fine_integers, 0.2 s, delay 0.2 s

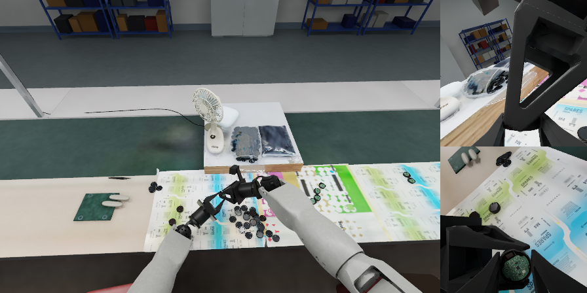R 634 48 126, 21 81 -54, 76 -48 -43, 29. L 631 54 112, 69 -71 11, -63 -68 -37, 29. Base. Camera 158 62 900, 69 0 -72, 0 -100 0
63406,4781,12649,-20719,-8538,-7247,2938,63120,5413,11234,15885,-10676,20941,2944,0,0,0

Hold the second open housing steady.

63583,4733,12726,-20731,-8539,-7262,4550,63119,5412,11234,15885,-10676,20941,2102,0,-1,0
